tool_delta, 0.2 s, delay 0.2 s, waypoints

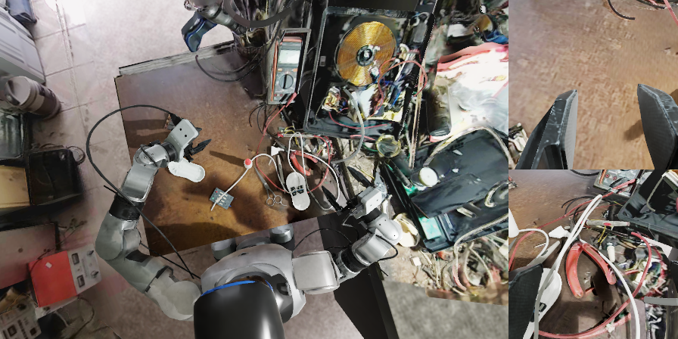R 229 599 23, -57 27 77, 81 4 59, 82. L -139 615 145, 59 63 50, 63 2 -78, 35. Camera 705, 1 100 8, 100 -1 0

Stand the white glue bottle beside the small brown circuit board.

R500500500 L502584505466491527502
